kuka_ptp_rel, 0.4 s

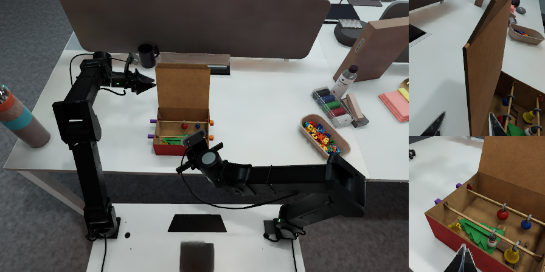R joints 70 80 39 17 33 12, 231 33 165, 78 53 -35, 56 -83 0, 0. L joints 6 125 112 -53 71 47, 490 182 194, 22 -93 -31, -89 -32 32, 34. Camera -182 -1 871, 54 -2 -84, 0 -100 3

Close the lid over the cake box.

L: PTP_REL {A1 -1.56, A2 -1.40, A3 -2.63, A4 5.12, A5 -0.71, A6 -4.15}
L: GRIP(34.7)
